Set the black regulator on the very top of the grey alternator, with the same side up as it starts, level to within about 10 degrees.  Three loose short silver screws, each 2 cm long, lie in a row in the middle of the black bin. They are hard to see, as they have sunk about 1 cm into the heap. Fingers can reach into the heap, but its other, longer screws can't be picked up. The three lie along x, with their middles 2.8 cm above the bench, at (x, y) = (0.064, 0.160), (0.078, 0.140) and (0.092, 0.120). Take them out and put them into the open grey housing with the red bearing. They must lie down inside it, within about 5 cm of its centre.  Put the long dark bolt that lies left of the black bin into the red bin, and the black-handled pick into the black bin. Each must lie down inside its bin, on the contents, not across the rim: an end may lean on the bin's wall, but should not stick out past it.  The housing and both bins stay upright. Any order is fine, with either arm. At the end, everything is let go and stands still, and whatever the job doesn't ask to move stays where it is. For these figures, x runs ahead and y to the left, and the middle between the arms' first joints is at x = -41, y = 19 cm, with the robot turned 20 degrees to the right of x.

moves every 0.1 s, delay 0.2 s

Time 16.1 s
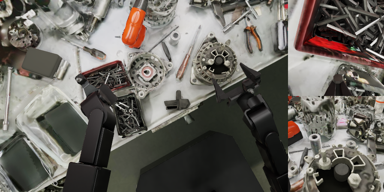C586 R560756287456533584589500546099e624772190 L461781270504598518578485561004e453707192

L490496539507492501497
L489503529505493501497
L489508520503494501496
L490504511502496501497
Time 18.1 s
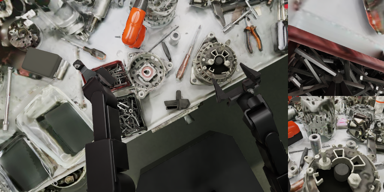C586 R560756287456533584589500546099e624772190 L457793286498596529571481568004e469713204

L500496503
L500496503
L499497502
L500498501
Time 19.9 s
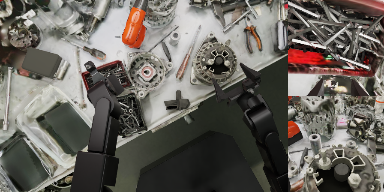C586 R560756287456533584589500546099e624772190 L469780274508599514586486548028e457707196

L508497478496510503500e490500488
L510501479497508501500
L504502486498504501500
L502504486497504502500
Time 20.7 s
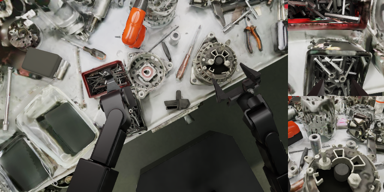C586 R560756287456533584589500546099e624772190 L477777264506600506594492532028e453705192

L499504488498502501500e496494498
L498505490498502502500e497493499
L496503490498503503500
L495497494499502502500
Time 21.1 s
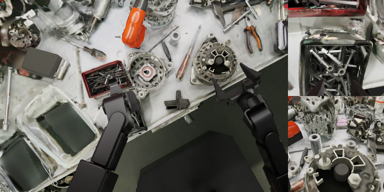C586 R560756287456533584589500546099e624772190 L479781259507600501595493529028e452705191

L495496496
L493498496
L492499497
L492499497
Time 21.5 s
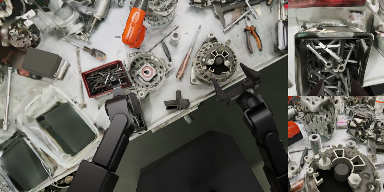C586 R560756287456533584589500546099e624772190 L480780259507600502596493527028e452705191

L492499497
L492499497
L494499498
L498499500
L500499500
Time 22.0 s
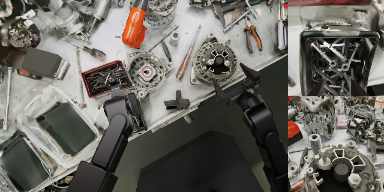C586 R560756287456533584589500546099e624772190 L478780258506600501596494528028e452704191

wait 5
L502507498
L504514497
L508521495
L510526494
L512529493
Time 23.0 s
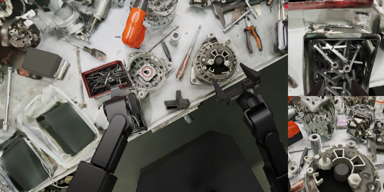C586 R560756287456533584589500546099e624772190 L478780259504600503596495527028e452705190

L510526495
L510517499
L511515500
L510515500
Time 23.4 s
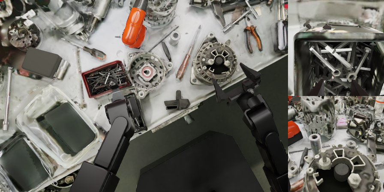C586 R560756287456533584589500546099e624772190 L479788257504600502596495528028e453709190

L510516498
L510515498
L509514499
L509514500
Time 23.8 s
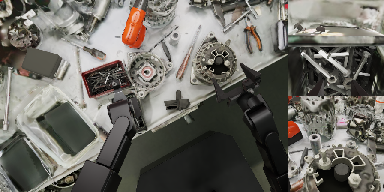C586 R560756287456533584589500546099e624772190 L480791256504600502596495528028e454711191

L510514499
L510514498
L509511499
L508508499
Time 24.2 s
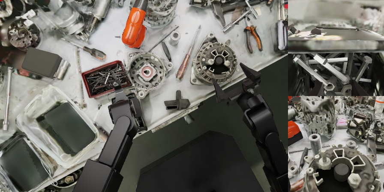C586 R560756287456533584589500546099e624772190 L481794256504600502596495528028e455712191

L508506500
L507506500
L508506500
L507506500
L506505499
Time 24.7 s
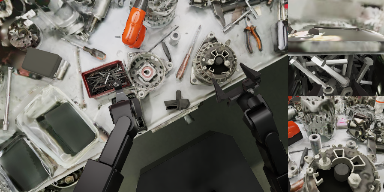C586 R560756287456533584589500546099e624772190 L481795256504600502596495528028e455713191

L503503499
hold
hold
hold
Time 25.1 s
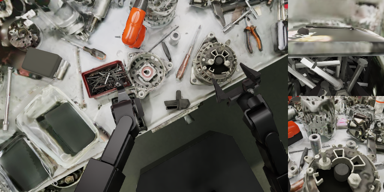C586 R560756287456533584589500546099e624772190 L482795256505600502596495528028e456714191

hold
L501500500
L501499500
L501499500500500500472
L501499500500500500472
L501499500500501500485
L502499500500501500495
L501499500500500500495
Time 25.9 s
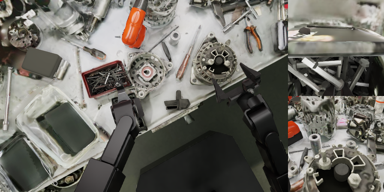C586 R560756287456533584589500546099e624772190 L482796256505600501596495528006e456714191

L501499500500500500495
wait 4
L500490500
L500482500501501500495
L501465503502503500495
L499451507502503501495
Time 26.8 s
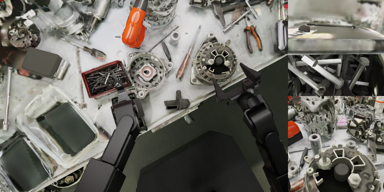C586 R560756287456533584589500546099e624772190 L484795255505600501596495528006e456712192

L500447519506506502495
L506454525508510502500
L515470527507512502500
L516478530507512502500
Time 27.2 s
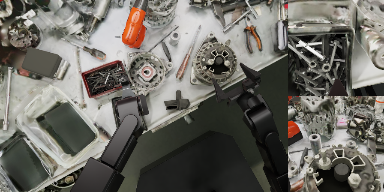C586 R560756287456533584589500546099e624772190 L486779260504600505598495519000e455705194

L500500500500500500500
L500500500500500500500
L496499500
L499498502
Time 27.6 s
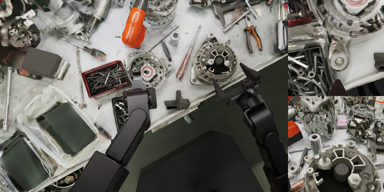C586 R560756287456533584589500546099e624772190 L491775265504600508599495510000e457702197

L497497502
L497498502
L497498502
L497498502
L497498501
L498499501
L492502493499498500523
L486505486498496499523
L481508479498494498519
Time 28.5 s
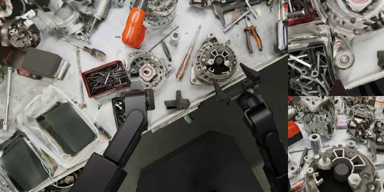C586 R560756287456533584589500546099e624772190 L491775265504600508599495509004e455702195

L475511472497492498500
L483520474496492497500
L494524482497494497500
L503525491498495497500
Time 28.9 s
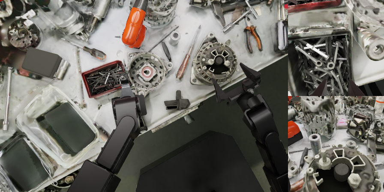C586 R560756287456533584589500546099e624772190 L483779258504600506598495519022e452704191

L505524496498496498500
L502515499499497499500
L506512502499498499500
L508512502
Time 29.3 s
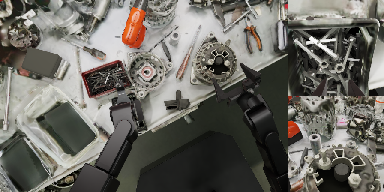C586 R560756287456533584589500546099e624772190 L482787255506600504597494524022e452709189

L508514501499498498500
L507513499
L505510500
L505508501499499499500
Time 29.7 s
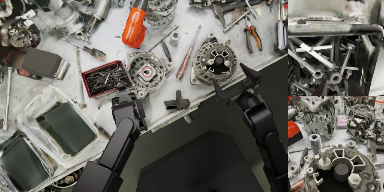C586 R560756287456533584589500546099e624772190 L484791256506600503596493526022e454711190

L506506501
L506507501
L506508500499499499500
L505508499
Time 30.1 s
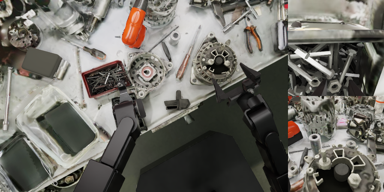C586 R560756287456533584589500546099e624772190 L484793256506600503596493526022e455713191

L505505499e503508498
L505504499
L505505498
L505504498
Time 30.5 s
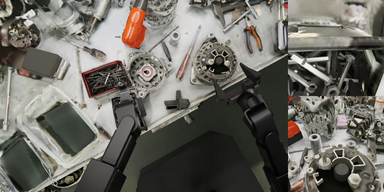C586 R560756287456533584589500546099e624772190 L484794257506600504596493527022e456714191

L505504498
L505503498
L504503498
L502503497
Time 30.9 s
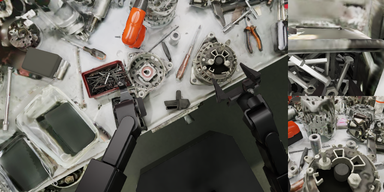C586 R560756287456533584589500546099e624772190 L485794257507600504596493527022e456715191

L501503497
L502503497
L499498499
L498493500
L501494500
L503494501
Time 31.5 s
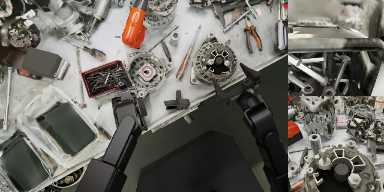C586 R560756287456533584589500546099e624772190 L486794257507600502596492528022e456715191

L504494500
L504497501
L503500502
L501502502
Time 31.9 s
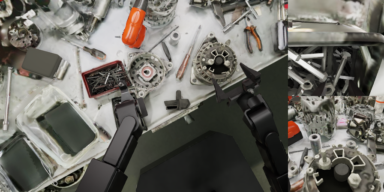C586 R560756287456533584589500546099e624772190 L486794256507600502595492529022e456715191

L500502502
L499500503
L500499502
L500499502
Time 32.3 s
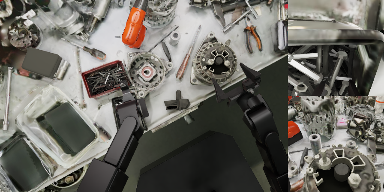C586 R560756287456533584589500546099e624772190 L487795256508600502596492528022e457716191

L500499502
L500499502
L500498502
L500498502
L500498502
L499498501
L499498501
L499498501501500500477
L499499501501500500477
L499498501501500500489
L499498501501500500495
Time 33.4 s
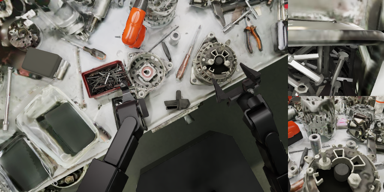C586 R560756287456533584589500546099e624772190 L487796256508600502596492528005e457716191

L498498501501500500495
L497499500501500500495
L498499500
hold
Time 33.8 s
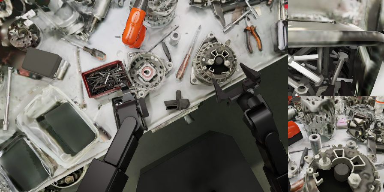C586 R560756287456533584589500546099e624772190 L487796256508600503596492528005e457716191

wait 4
L500489500
L500479500500501501495
L500461505
L496446511503502502495
L502446526507508503495
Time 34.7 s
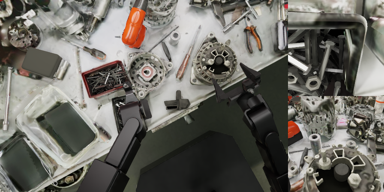C586 R560756287456533584589500546099e624772190 L490791255509600500596492527005e456713191

L510457532508513504495
L513474535507514504495
L518483538507514503495
L509490532505508503495
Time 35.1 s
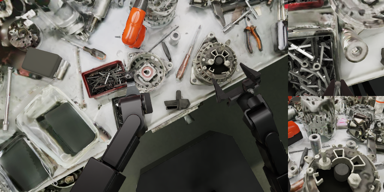C586 R560756287456533584589500546099e624772190 L493775264507599508599492511005e456705195

L499498533505507504495
L494504538507510504495
L494504529505506503495
L490508526504505503495
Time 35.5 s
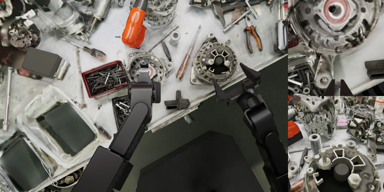C586 R560756287456533584589500546099e624772190 L497775276507599515600494492005e462703202

L487513529506508503495
L486518530506507503495
L487520527505507502495
L486521521503505502495
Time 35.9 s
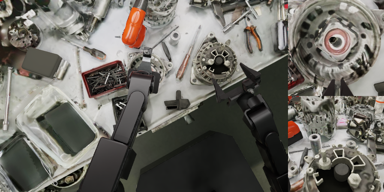C586 R560756287456533584589500546099e624772190 L496778287508597523598497478005e468704207

L487522515501502503495
L490515508
L493513506
L495512505
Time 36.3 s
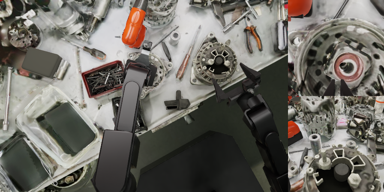C586 R560756287456533584589500546099e624772190 L493785293508596526596499471005e476705211

L496514504
L497513501
L496510501
L496508501500500501495
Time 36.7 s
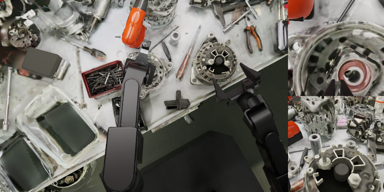C586 R560756287456533584589500546099e624772190 L493790295508596526596499472005e480707213

L498507501
L499508501
L499508501
L498507500e505506500
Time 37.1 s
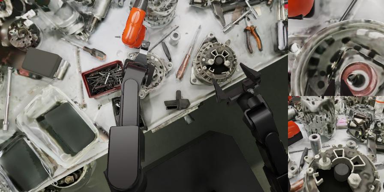C586 R560756287456533584589500546099e624772190 L492792295509596527596499471005e483709214

L498504500e501504499
hold
L500498502
L500498502
